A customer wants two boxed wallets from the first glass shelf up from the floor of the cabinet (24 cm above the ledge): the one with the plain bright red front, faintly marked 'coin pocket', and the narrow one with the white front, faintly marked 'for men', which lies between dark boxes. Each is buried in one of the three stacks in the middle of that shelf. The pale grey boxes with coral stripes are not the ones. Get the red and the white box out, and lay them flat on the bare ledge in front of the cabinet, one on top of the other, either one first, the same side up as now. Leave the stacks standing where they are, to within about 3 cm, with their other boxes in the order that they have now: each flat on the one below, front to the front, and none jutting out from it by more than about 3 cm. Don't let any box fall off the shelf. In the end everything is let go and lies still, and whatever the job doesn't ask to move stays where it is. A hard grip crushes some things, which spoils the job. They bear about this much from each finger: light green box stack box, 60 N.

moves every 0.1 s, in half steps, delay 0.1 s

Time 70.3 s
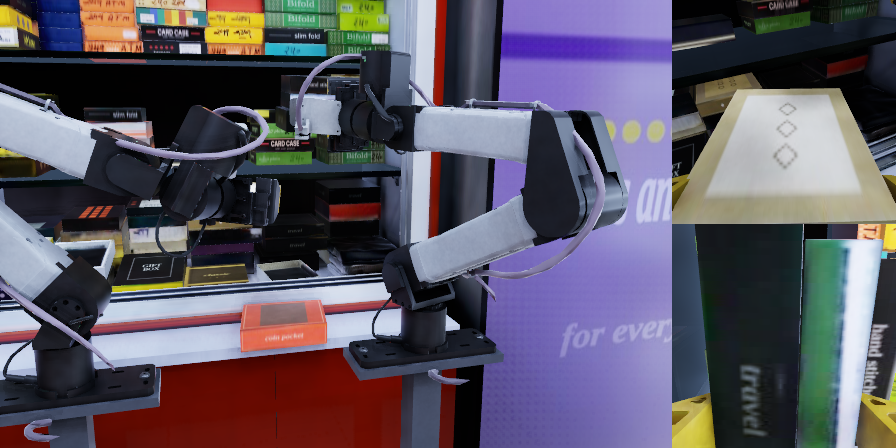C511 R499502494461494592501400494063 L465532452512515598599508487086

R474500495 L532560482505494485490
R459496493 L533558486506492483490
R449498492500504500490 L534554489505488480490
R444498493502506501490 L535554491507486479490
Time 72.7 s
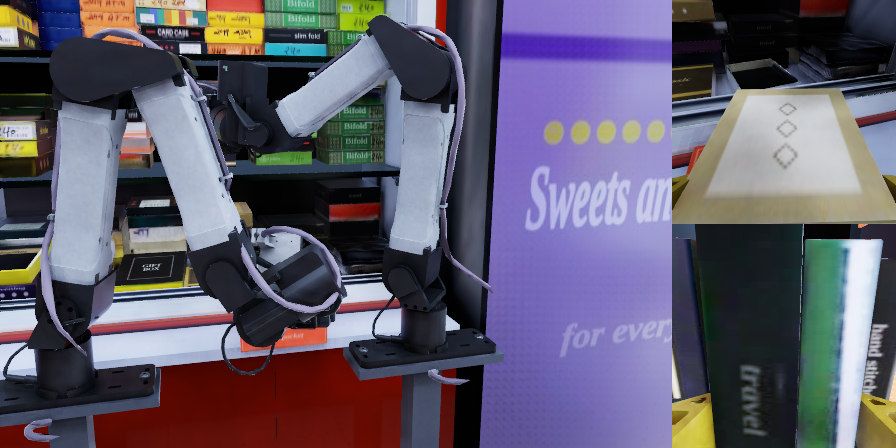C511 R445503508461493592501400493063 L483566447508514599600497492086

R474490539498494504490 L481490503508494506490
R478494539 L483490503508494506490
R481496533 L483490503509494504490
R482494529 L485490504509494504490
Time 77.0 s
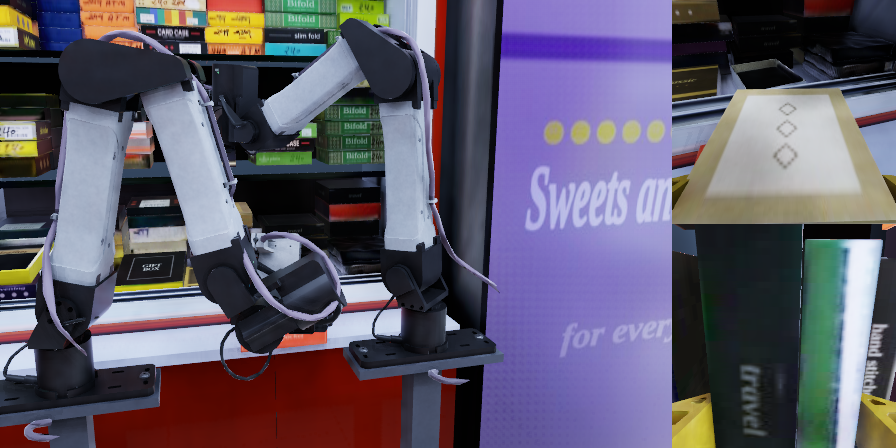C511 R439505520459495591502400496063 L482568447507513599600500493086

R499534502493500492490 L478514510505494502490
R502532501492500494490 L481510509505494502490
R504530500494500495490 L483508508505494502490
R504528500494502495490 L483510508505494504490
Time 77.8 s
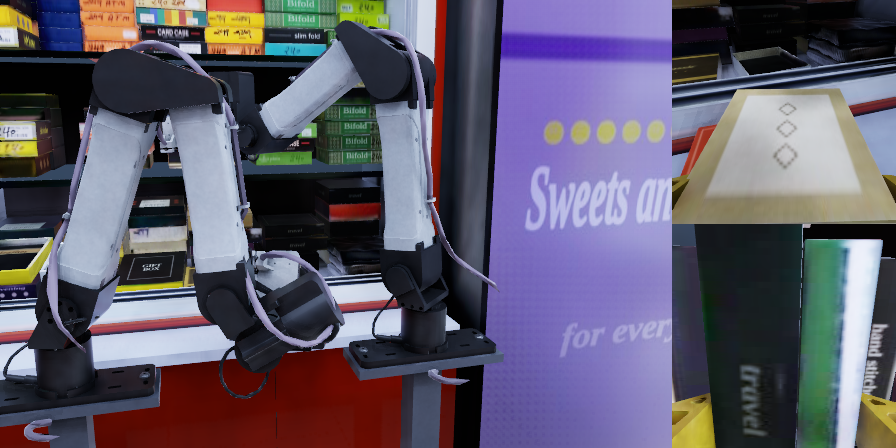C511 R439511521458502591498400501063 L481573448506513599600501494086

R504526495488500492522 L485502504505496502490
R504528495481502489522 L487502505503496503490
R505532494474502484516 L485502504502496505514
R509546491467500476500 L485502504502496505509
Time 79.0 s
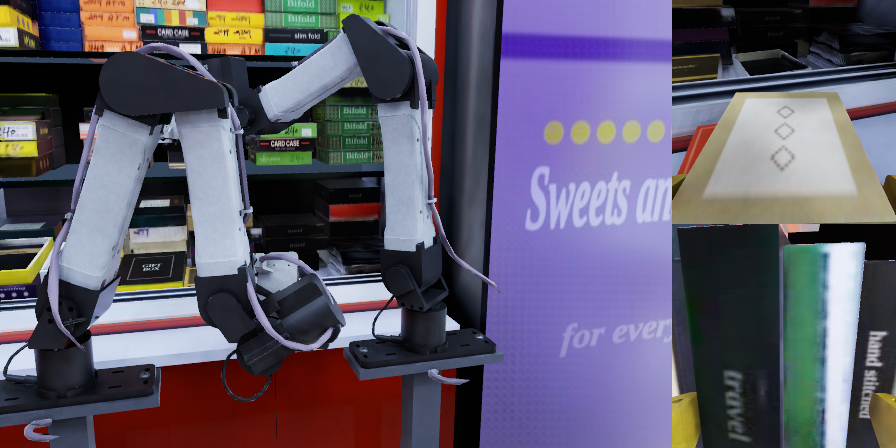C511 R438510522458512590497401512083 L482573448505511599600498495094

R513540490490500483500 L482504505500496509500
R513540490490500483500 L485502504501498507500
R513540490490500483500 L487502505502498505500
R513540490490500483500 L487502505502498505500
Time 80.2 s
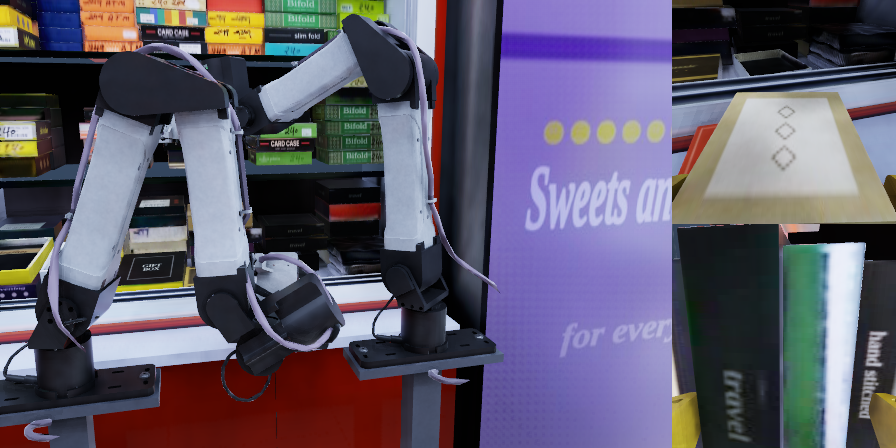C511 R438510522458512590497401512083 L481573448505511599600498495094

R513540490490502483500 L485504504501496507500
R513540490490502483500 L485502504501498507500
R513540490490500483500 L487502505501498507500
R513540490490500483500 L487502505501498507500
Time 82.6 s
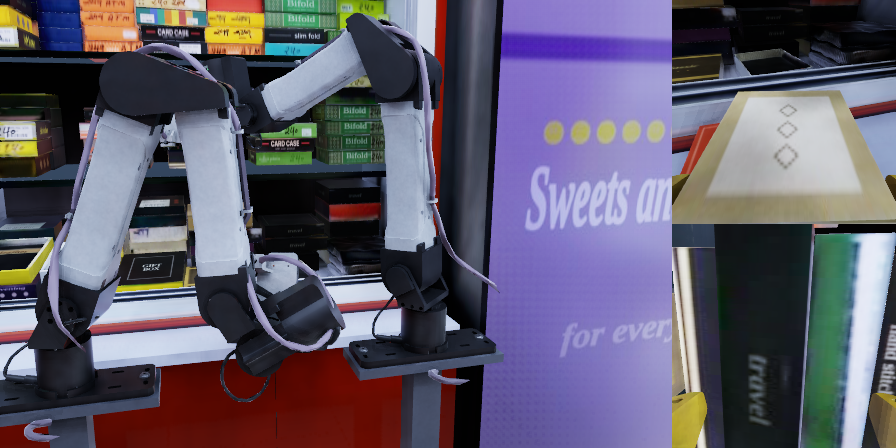C511 R439512521459516590493401514083 L481573448505511599600499495094

R502522496496500494500 L485502504502498505500
R501522498496500494500 L485504504501496507500
R501520498496500494500 L482504505501496507500
R500522500496500494500 L482504505500496509500
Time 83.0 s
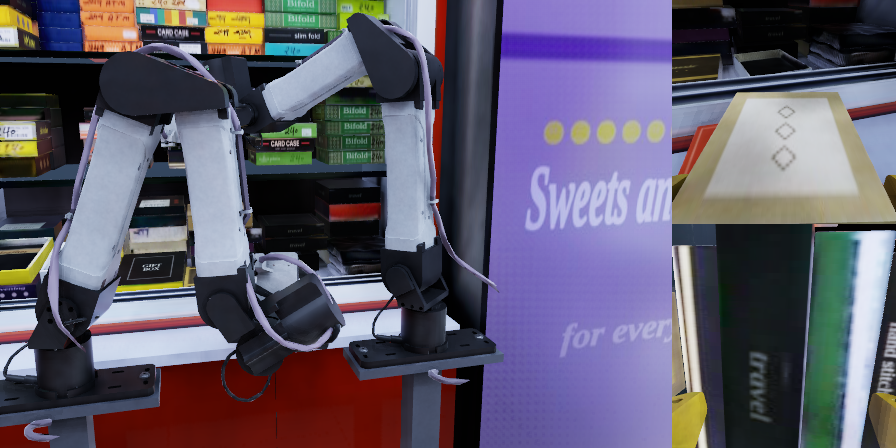C511 R440512520459516590493401514083 L481573448505511599600498495094

R500520500496500494500 L485502504501498507500
R501520498496500494500 L485502504501498507500
R501520494496500494500 L487502501501498507500
R502520490496500494500 L484504497501500507500
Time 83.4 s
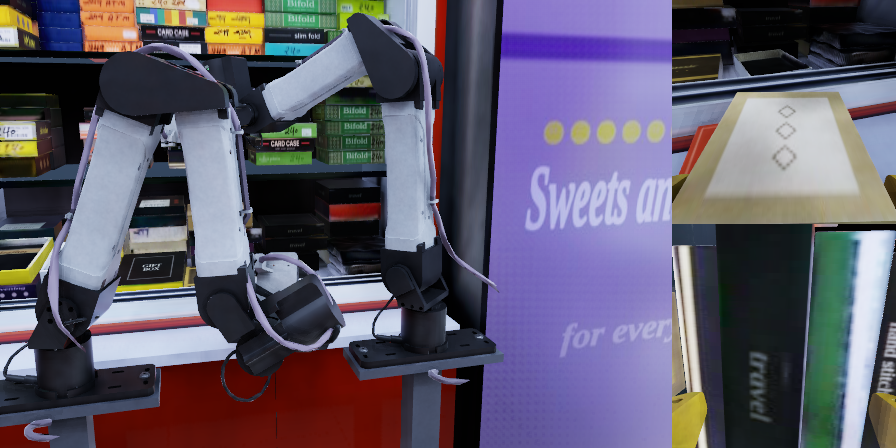C511 R440512520459516590493401515083 L481573448505511599600498495094

R505518478496500494500 L483502488501506507500
R509518469496502494500 L484500477501510507500
R511512455496502494500 L485498469501514507500
R512506448496502494500 L489494466501516503500
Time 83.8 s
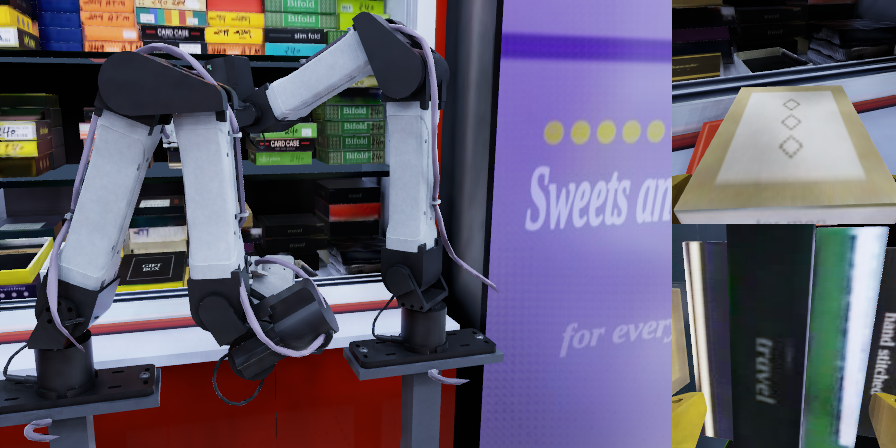C511 R441512518459516590493401515083 L480574446508511599600500492094

R514496445500502496500 L486486467501514503500
R517486446 L484484471501514503500
R515482461 L487484479502510501500
R515480467505506502500 L482484486502508505500
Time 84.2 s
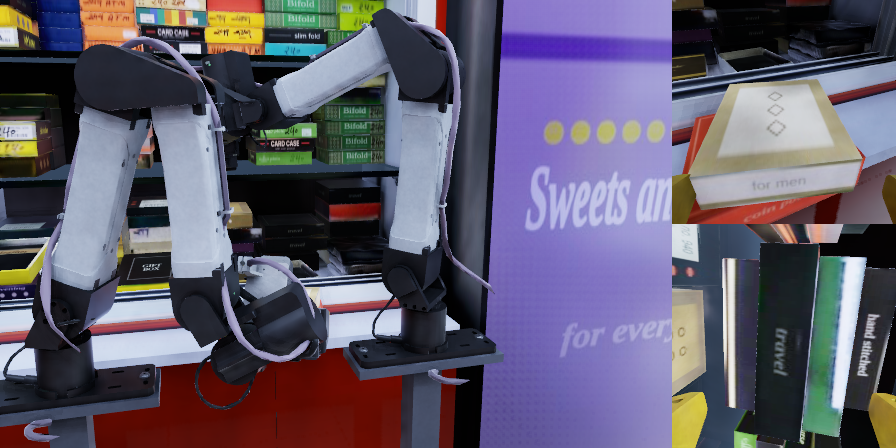C511 R442512508457518589490402515083 L481572440517511598598499483094

R514482473506508505500 L483484490502506505500
R511486474508506506500 L484482491502506505500
R510478478509506509500 L486484492503504508500
R509472484509506509500 L485488493502504510500
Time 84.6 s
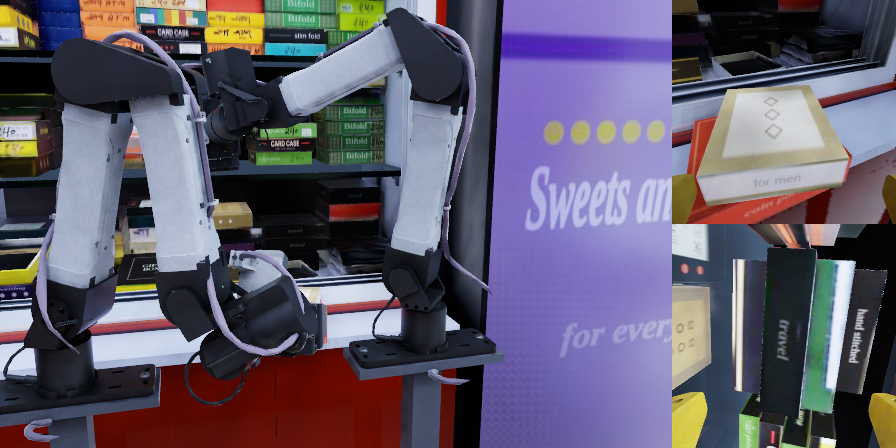C511 R444511503458518589489402514083 L481570438521511597598497479094

R508468488509504510500 L485492495502502510500
R506468487509504510500 L486490496504502506500
R504474486509504509500 L486490496504502506500
R503474484509504509500 L487486494502504505500
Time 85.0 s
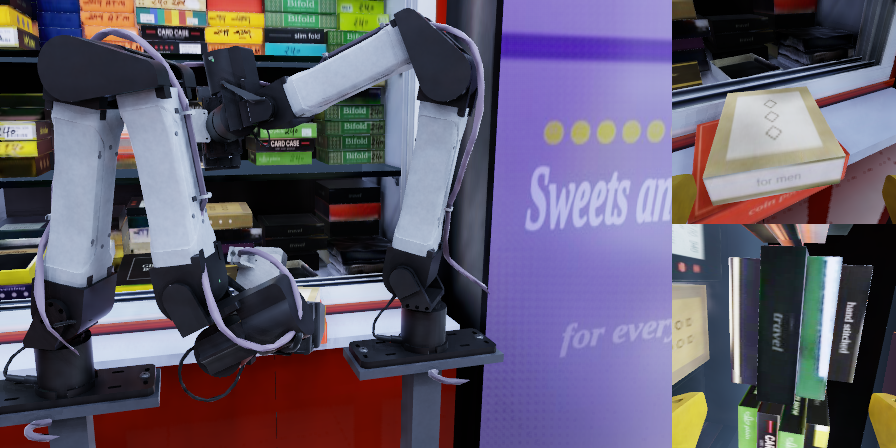C511 R445510501459515590491401513083 L480569437523511597597499477094

R503476488510504507500 L486488496
R504476495508504506500 L485494500504500506500
R503476499507504508500 L484500502503500508500
R502478501506502507500 L483502503503500508500
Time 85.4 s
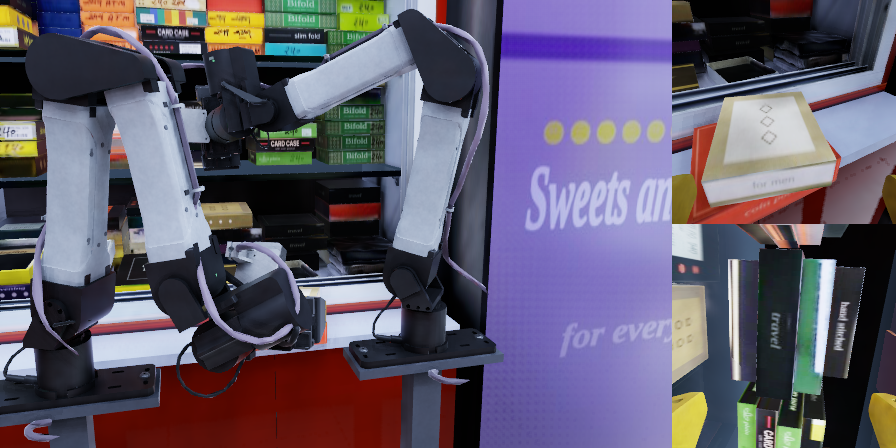C511 R446509499459513590492401511083 L481567436525511596597498475094

R500480500506502507500 L486502502503500508500
R500480500506502505500 L486502502503500508500
R500482500506502505500 L488500503504500506500
R500482500505502504500 L488500503502500505500
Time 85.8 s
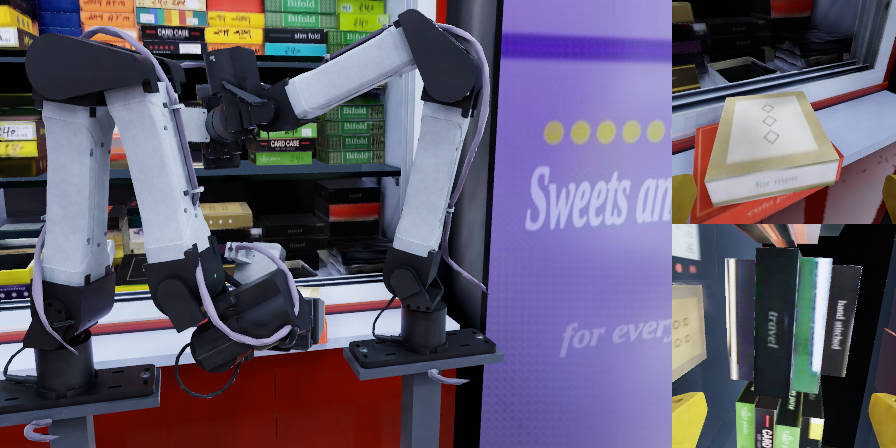C511 R446509499459513590492401510083 L480567436525511596597499475094

R500482500505502504500 L488500503502498505500
R500482500505502504500 L488500501502498505500
R500482500505502504500 L488500501502498505500
R500482500505502504500 L490498502
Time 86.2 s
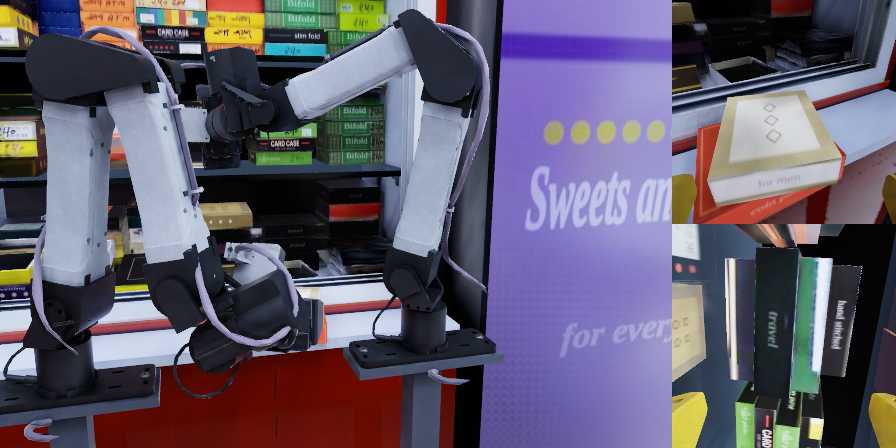C511 R446509499459513590492401510083 L480567436524511596597500475094

R500482500505502504500 L490498502
R500482500505502504500 L493498501
R500482500504502506500 L493498501
R498484499504502506500 L493498501
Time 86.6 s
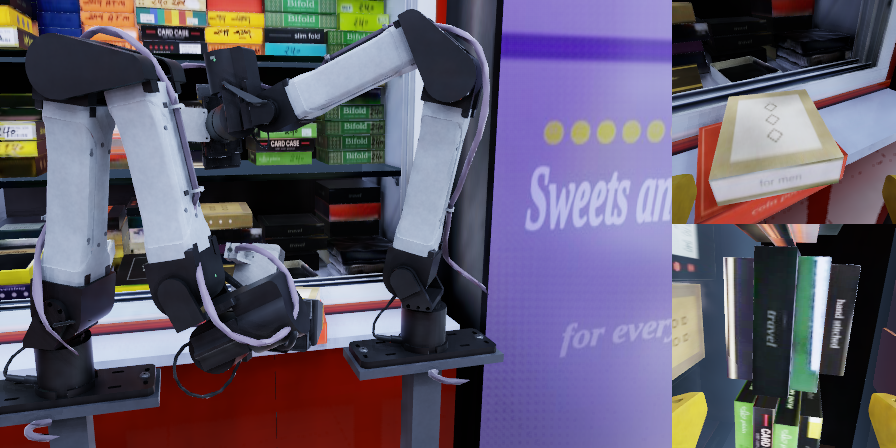C511 R446509499459512591493401510083 L480567436524511596597500476094

R498486499 L493498501
R498490499 L493498501
R498492499 L493498501
R498492499 L493498501
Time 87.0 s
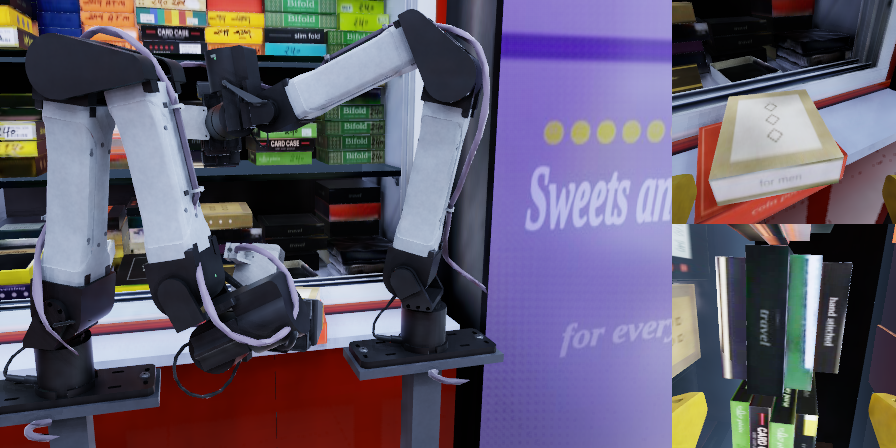C511 R446508499460510591494401509083 L480567436524511596597500476094

R498494499 L493498501
R498494499 L493496501
R498494499 L496496500
R498494499 L496496500
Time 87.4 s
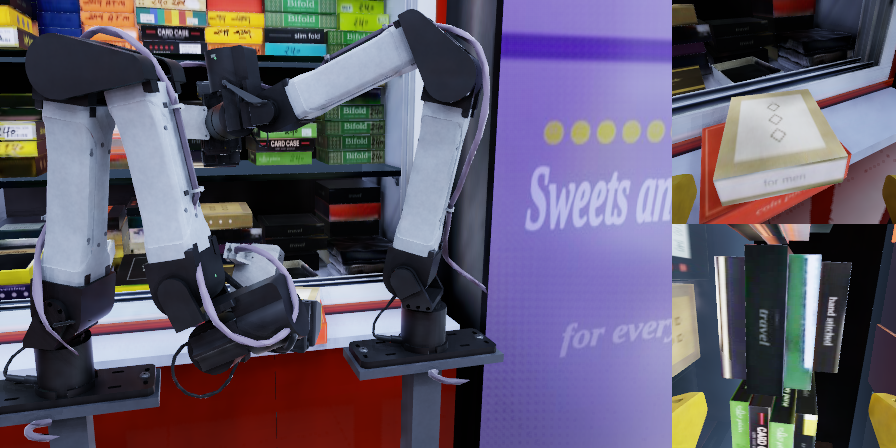C511 R446507499460510591494401509083 L479568437524511597597502476094

R498494499 L498496499
R498494499 L500496500
R498496499 L500496500
R498496499 L500496500
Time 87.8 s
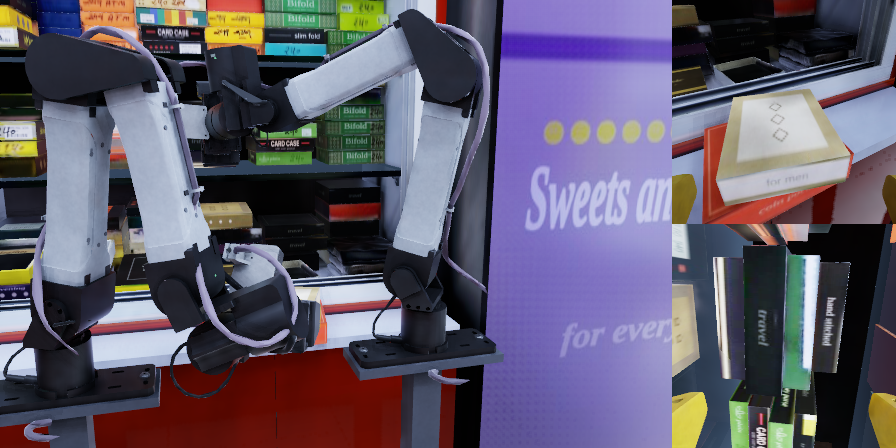C511 R446507499460510591495401508083 L479568437524511597597502476094

hold
hold
hold
hold
hold
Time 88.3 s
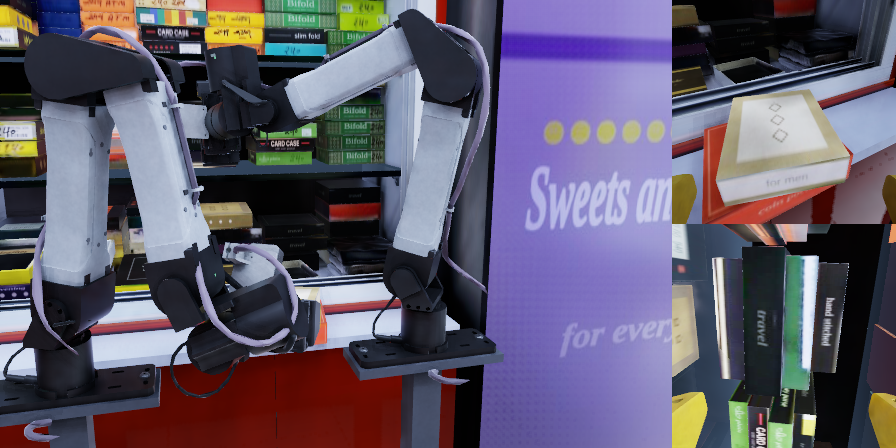C511 R446507499460510591495400508083 L479567437524511597597502476094

hold
hold
hold
hold
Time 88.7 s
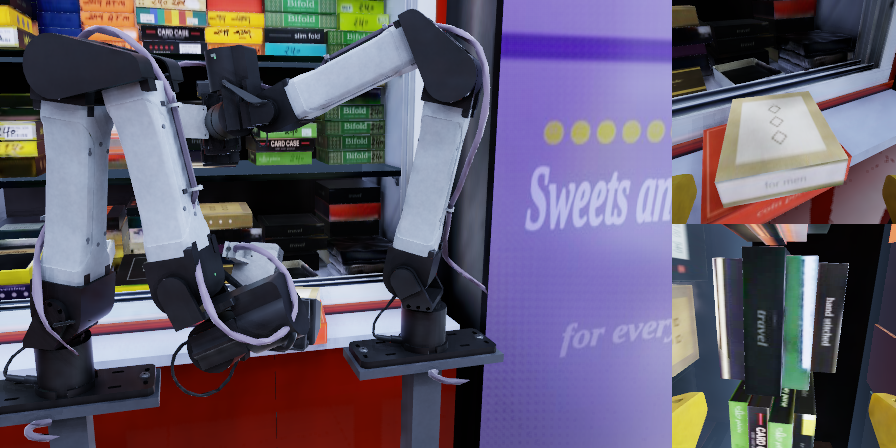C511 R446507499460510591495400508083 L479567437524511597597501476094

hold
hold
hold
hold
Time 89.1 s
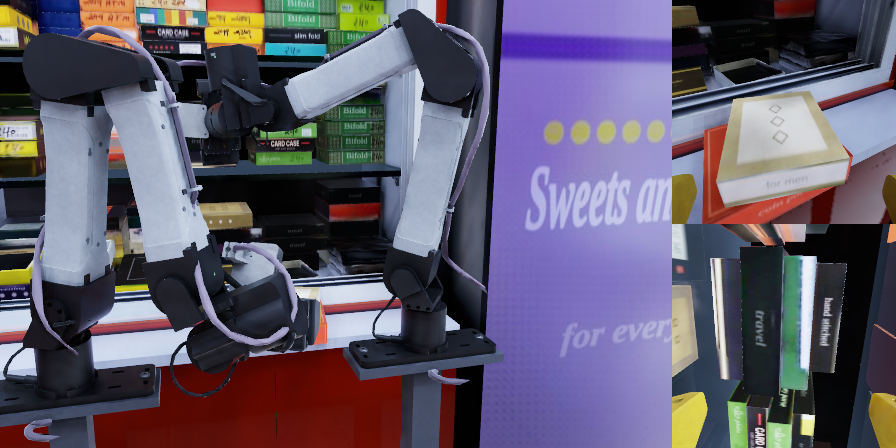C511 R446507499460510591495400508083 L479567437524511597597501476094

done
